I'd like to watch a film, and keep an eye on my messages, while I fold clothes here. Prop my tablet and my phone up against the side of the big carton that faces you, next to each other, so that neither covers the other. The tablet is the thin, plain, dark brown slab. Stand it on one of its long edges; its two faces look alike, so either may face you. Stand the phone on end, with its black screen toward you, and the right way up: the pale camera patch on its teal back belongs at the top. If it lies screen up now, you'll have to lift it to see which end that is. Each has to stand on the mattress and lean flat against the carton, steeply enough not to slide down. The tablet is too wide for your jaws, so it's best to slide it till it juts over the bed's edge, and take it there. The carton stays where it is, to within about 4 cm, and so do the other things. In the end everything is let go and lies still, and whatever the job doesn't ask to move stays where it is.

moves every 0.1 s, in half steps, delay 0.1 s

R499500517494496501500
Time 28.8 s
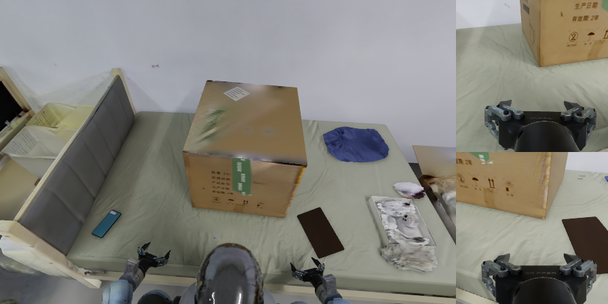C548 R587786345483559579598499522103e571746201 L425784362527555579594504465104e424750213

R494500534489494504500
R493494544489492504500e641474542
R492496542487490505500e686410538
R495510538479488503500
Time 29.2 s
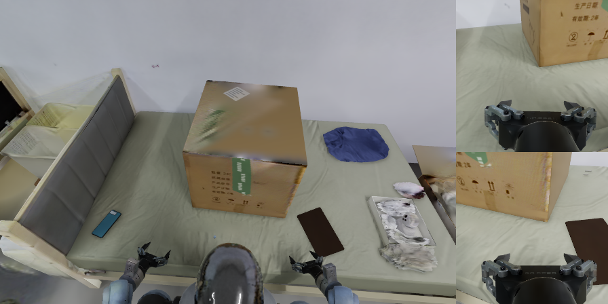C548 R586784353478563575597504525103e589743208 L425784362527555579594504465104e424750213

R495512547477488504500
R502510557479486503500e656392626
R508510565479486503500
R532514581483486503500
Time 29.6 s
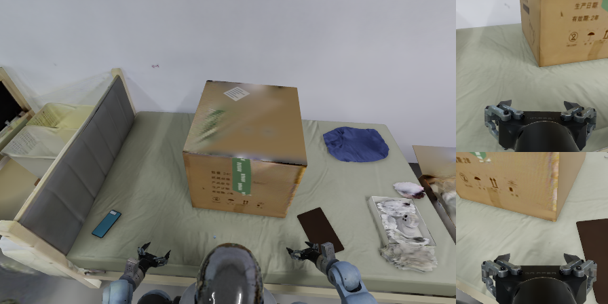C548 R583785363468572562593513533103e624721228 L425784362527555579594504465104e424750213

R549516594490486503500e576404648
R582526598501490502500e553402629
R604540592508492498500
R615552587510498497500
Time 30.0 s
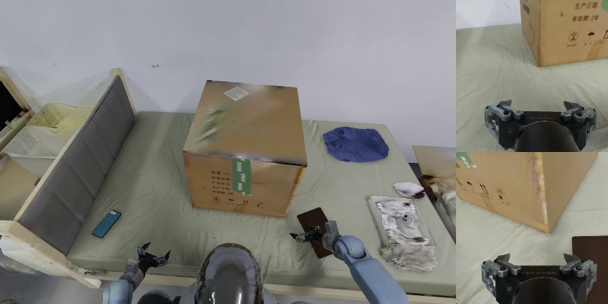C548 R592787382459572557589516543103e638703256 L425784362527555579594504465104e424750213

R614548590510500494500
R595554590502502487500
R578556591495506484500
R552550599490510480500
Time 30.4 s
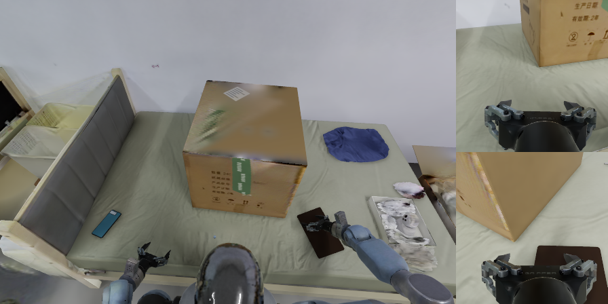C548 R610795402462570560589510544103e638688284 L425784362527555579594504465104e424750213

R543550603484514477500
R525548592485512479500
R521548583487510482500
R517554541492508491500
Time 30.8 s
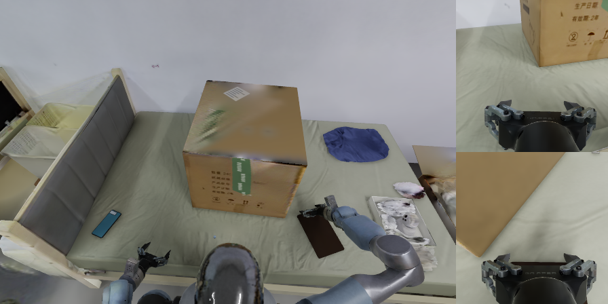C548 R616805421477580556593502536103e630685309 L425784362527555579594504465104e424750213

R512548516
R511540496
R503524498
R499506503
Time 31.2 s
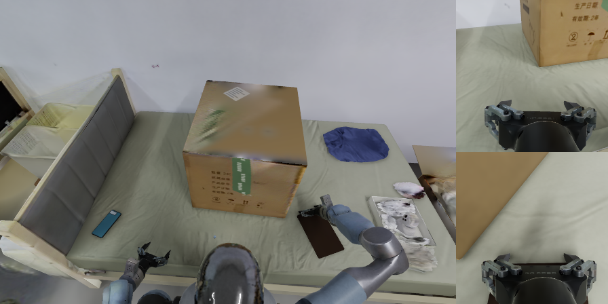C548 R618813424481582554594500534103e626689317 L425784362527555579594504465104e424750213

hold
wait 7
R504502488
R508502474
R512502462
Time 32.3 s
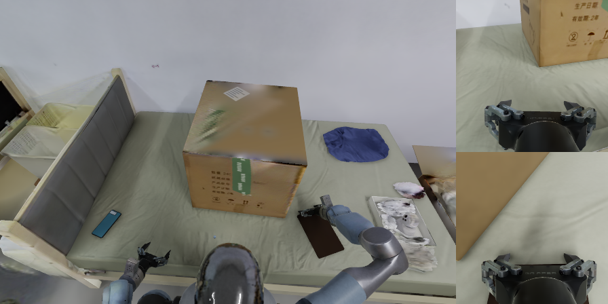C548 R618813424480581555594500534103e627689316 L425784362527555579594504465104e424750213

R512502458
R513504448
R518506440
R519508435
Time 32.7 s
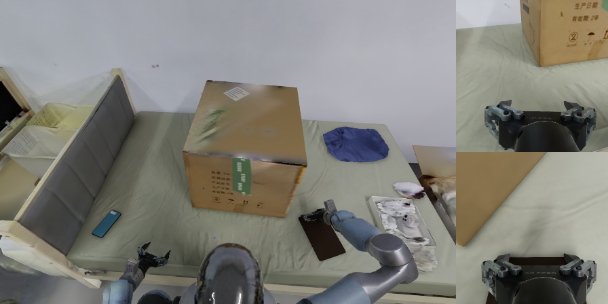C548 R621812417480581556594499534103e630688310 L425784362527555579594504465104e424750213

R521510434
R520510432
R520510432
R518510433
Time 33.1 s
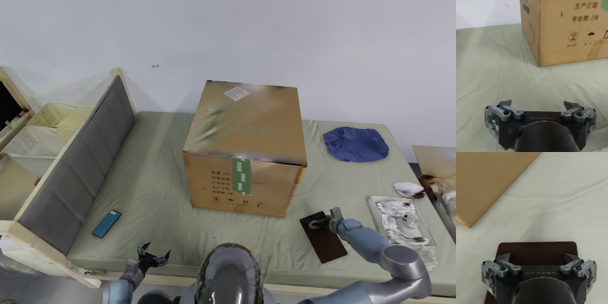C548 R625812406480580556594499534104e635687300 L425784362527555579594504465104e424750213

R518510433
R518510433
R518510433
R517510434
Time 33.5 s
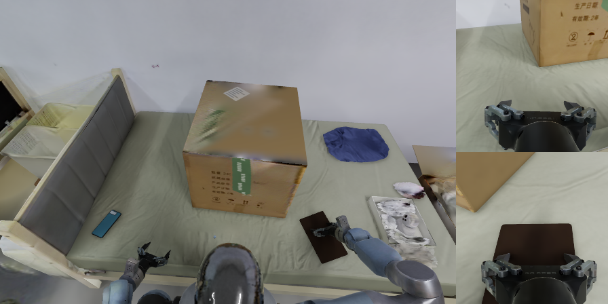C548 R629812396481580556594499534104e638688288 L425784362527555579594504465104e424750213

R517510434
R512510446
R509510460
R503506477
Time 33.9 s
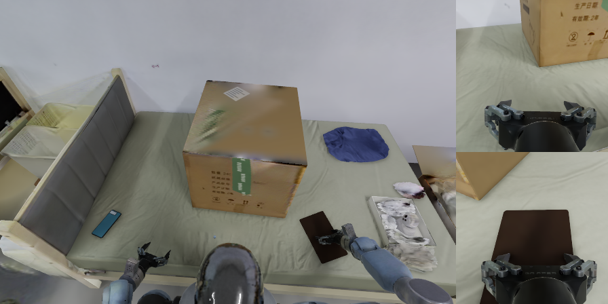C548 R632812387481580556594499534104e640690277 L425784362527555579594504465104e424750213

R500500488
R494480501
R491462512
R490466518
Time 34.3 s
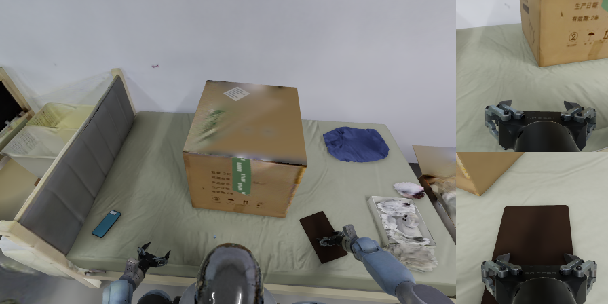C548 R632811384481582554594500534104e640691274 L425784362527555579594504465104e424750213

R494480513
R497496502
R497496502
R497496502
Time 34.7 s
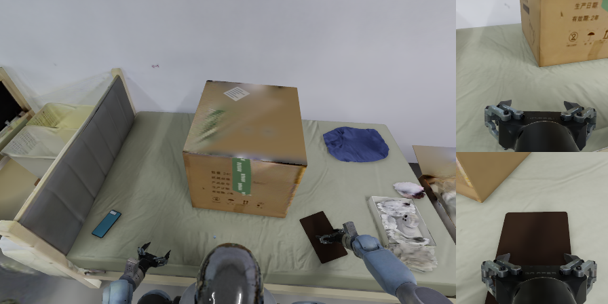C548 R632808386481582554594500534104e640692272 L425784362527555579594504465104e424750213

R497496502
R498496501
hold
hold
hold
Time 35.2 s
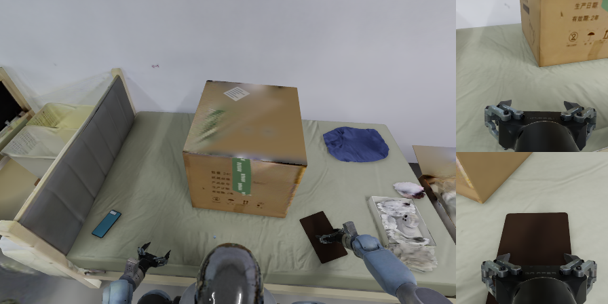C548 R631808386481581555594500534104e640691273 L425784362527555579594504465104e424750213

hold
R491492517498498501500
R483484534495498503500
R477494574
R477512602
R475512606
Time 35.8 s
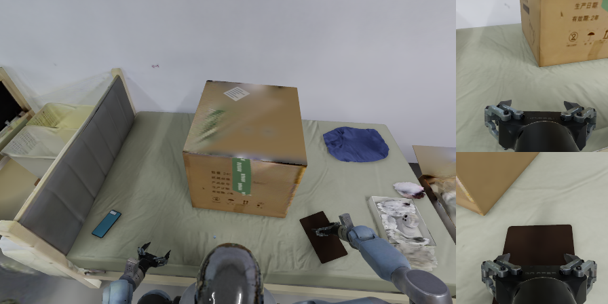C548 R626806397478582553594503535104e638687286 L425784362527555579594504465104e424750213

R476504600501500495500
R478508585504502495500
R478518569
R494532534
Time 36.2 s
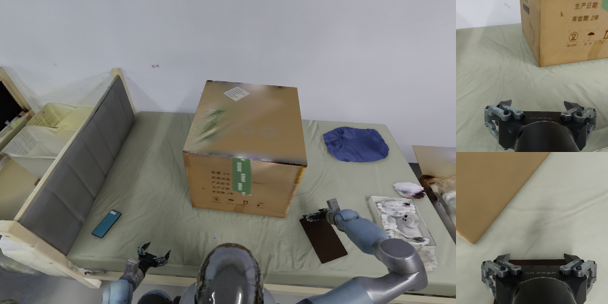C548 R620807416479582554594501535104e632685306 L425784362527555579594504465104e424750213

R502536515
R507530500
R504522500
R503506505
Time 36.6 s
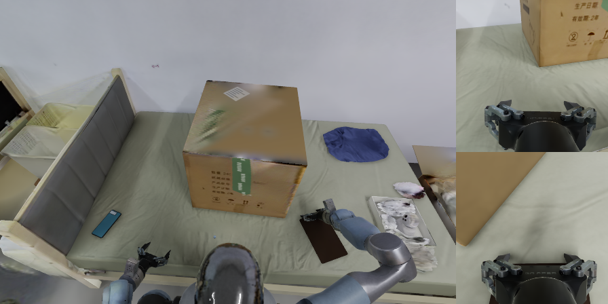C548 R619813418480582554594500535104e629688312 L425784362527555579594504465104e424750213

R503504501
R502504499
R502504499
R502504499
R502504499
R501504497
R501504497
R501504497
R501504497
R501504497
R501502497
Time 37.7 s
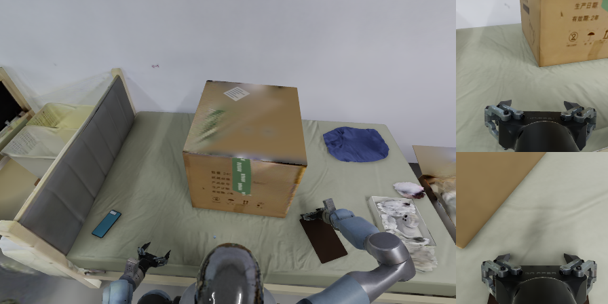C548 R619813419480581555594500534104e629689312 L425784362527555579594504465104e424750213

R500502496
R504502484
R509502472
R509502457499498498500
R505502450499496498500
R502502441500492500500
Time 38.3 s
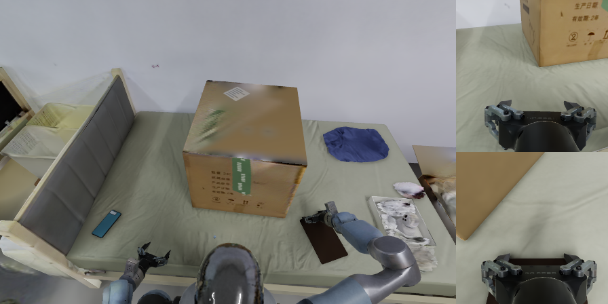C548 R621813414480581555594499535104e631688308 L425784362527555579594504465104e424750213

R501504434498490501500
R498504431498490501500
R498504431498490501500
R500504433498490501500
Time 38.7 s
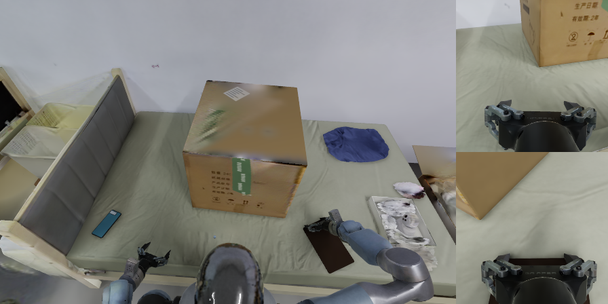C548 R621813402477581553591499541104e635687298 L425784362527555579594504465104e424750213

R502504433498492501500
R502504433498492501500
R504504432498490501500
R504504444498492501500
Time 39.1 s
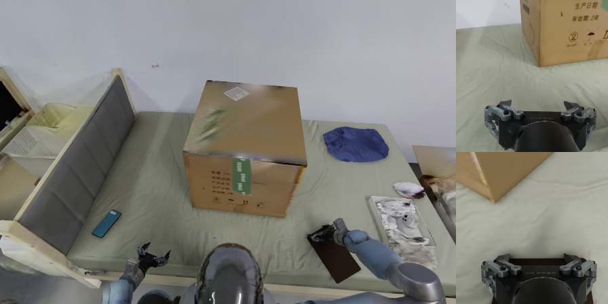C548 R622813390473581552588499547104e638688287 L425784362527555579594504465104e424750213

R504504456500494500500
R499498475e505512465
R498496489
R492474507
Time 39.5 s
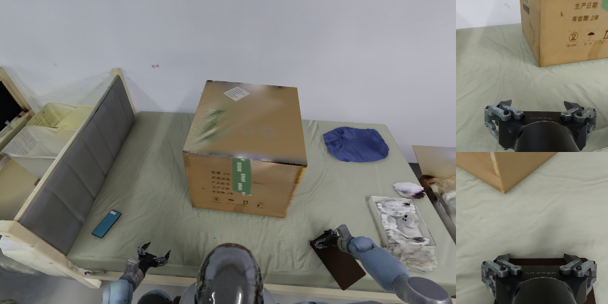C548 R623813383471581551586499550104e640690278 L425784362527555579594504465104e424750213

R489454516
R489460521
R492476518
R498490508
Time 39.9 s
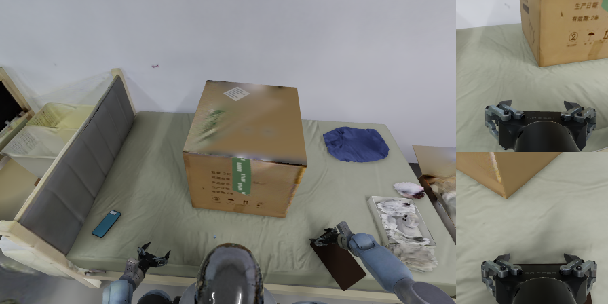C548 R622809384471582550586500550104e640690275 L425784362527555579594504465104e424750213

R498492508
R498492508
R499492505
R499494505
R499496503
hold
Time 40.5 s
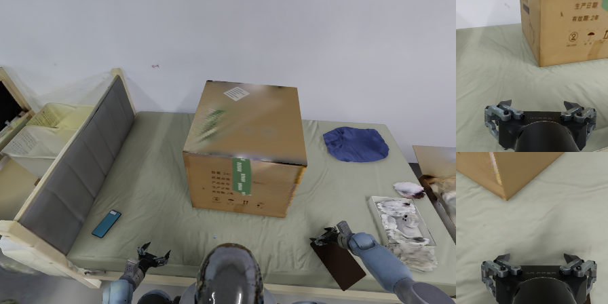C548 R621808385471582550586499550104e640691274 L425784362527555579594504465104e424750213

hold
R510488489504504491500
R521478476508506482500
R521460462514510473491
R527446459519512465491
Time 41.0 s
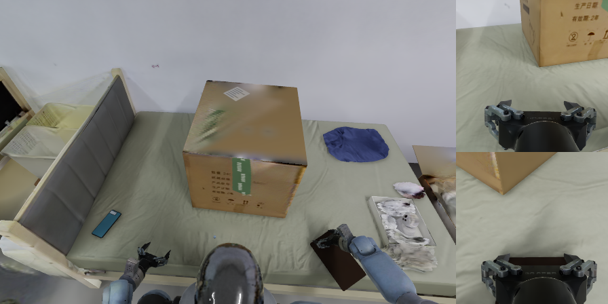C548 R626806380482583553587488548103e639699261 L425784362527555579594504465104e424750213

R525432452526512461485
R534428440526512454489
R538442419526510450484
R538446415527506447488e427486378
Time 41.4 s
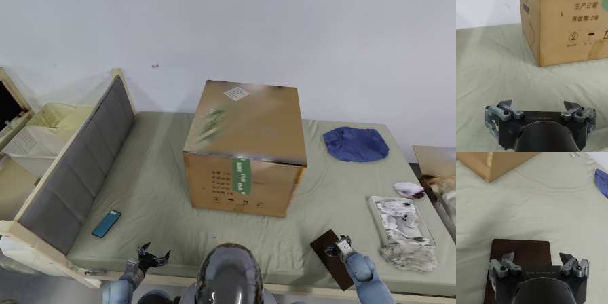C548 R636793369514573567581453534087e627716230 L425784362527555579594504465104e424750213

R537462401525502448482e421464384
R540472395522496447487
R541490385520492448481
R542500379520490448487
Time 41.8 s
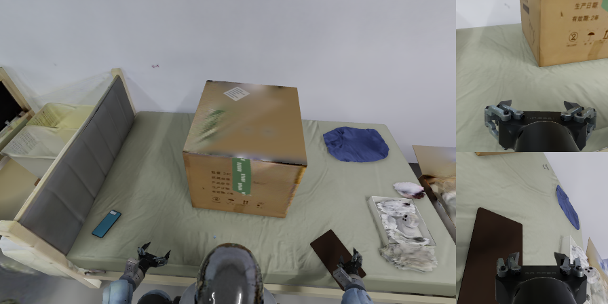C548 R646783351538547580554419522067e611712208 L425784362527555579594504465104e424750213

R542518375520488451482
R542528375518486452488
R517554385515484463486e457530479
R495576398513482471491e469554491
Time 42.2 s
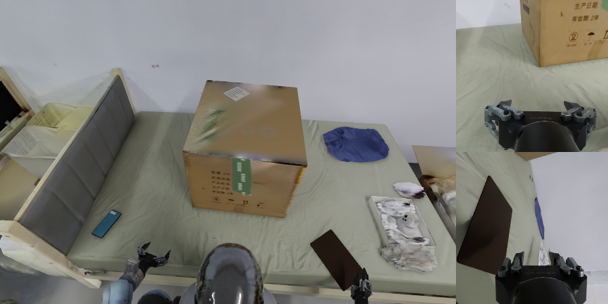C548 R651783329539517590520402510048e599710198 L425784362527555579594504465104e424750213

R470588422511480479492
R459596436508480486500
R451594450507480489500
R453594456506480490500
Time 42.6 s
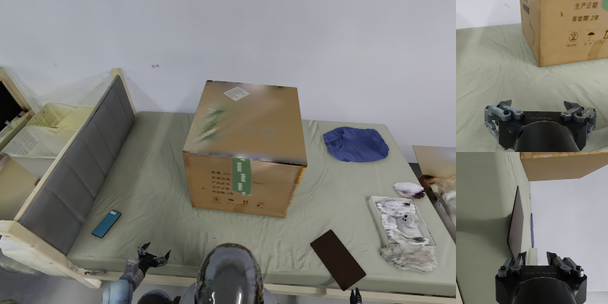C548 R643798315526503597504400502040e596721199 L425784362527555579594504465104e424750213

R475568501503488493500
R500544539501494497500
R508516560
R510508557
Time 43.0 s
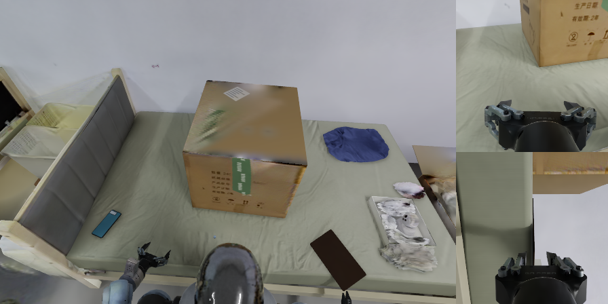C548 R638809317518499598500400500039e597733204 L425784362527555579594504465104e424750213

R508504544
R507500540
R502500522
R499500510
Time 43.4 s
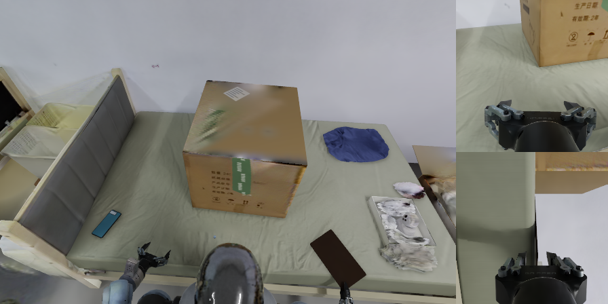C548 R640810326517500599499400500039e599736208 L425784362527555579594504465104e424750213

hold
hold
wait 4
R500500500500502500461
R500500500500500500461
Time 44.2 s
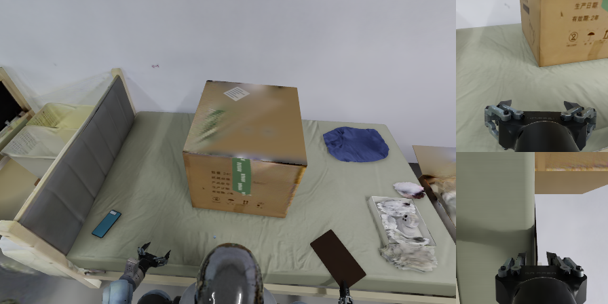C548 R640810326517500598499400500034e599737208 L425784362527555579594504465104e424750213

R498500501500500500472
R500500500500500500491
hold
hold
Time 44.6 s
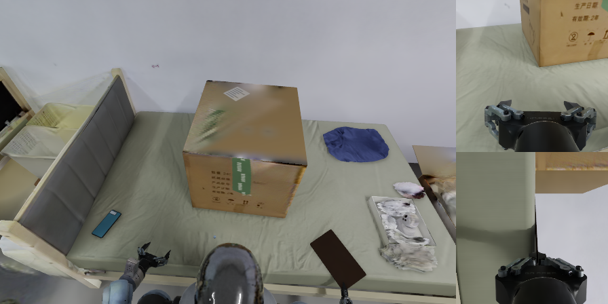C548 R640810326518500598500400500004e599735207 L425784362527555579594504465104e424750213

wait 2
R495468499499500503497
R488436496498498504497
R450414514489490516497
R414408540481486530497
R383402554478480537497
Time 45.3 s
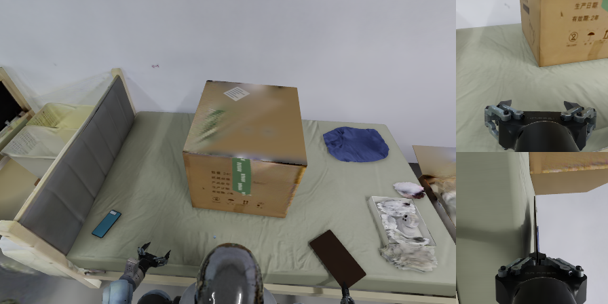C548 R635801326515510598508401509004e601722203 L425784362527555579594504465104e424750213

R377402555479478538497
R376406558478474537497
R377408559476470533497
R380414564475462529497
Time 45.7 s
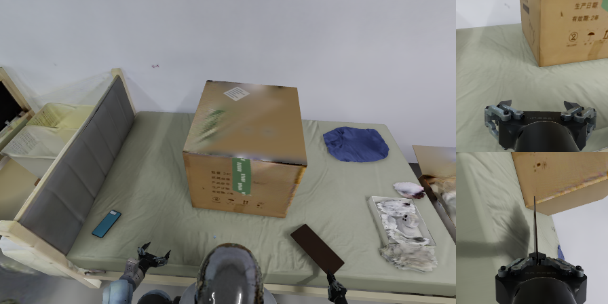C548 R614786336496531595531410531004e607699203 L425784362527555579594504465104e424750213

R382420568477456528497e539464538
R394432572478450522497e553504550
R407438574484446516497
R416446578485444514497
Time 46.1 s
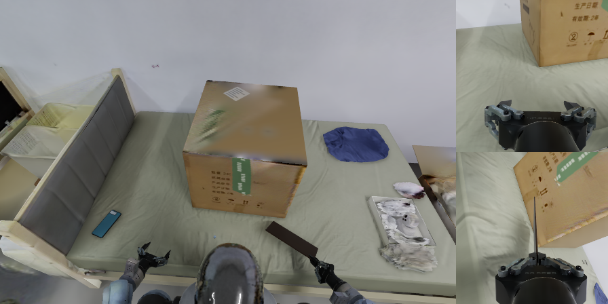C548 R591774348460545580533426558004e617691213 L425784362527555579594504465104e424750213

R423456574482446513497e588530629
R423466578478456513497e579536644
R421468587473464514497
R418480586466476513497
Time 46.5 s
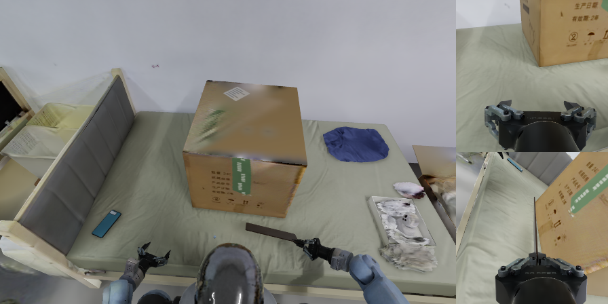C548 R573768362431550552516441579004e634696240 L425784362527555579594504465104e424750213

R420490585463484513497
R423500581462492511497
R421504582459498510497
R423506581458500508497
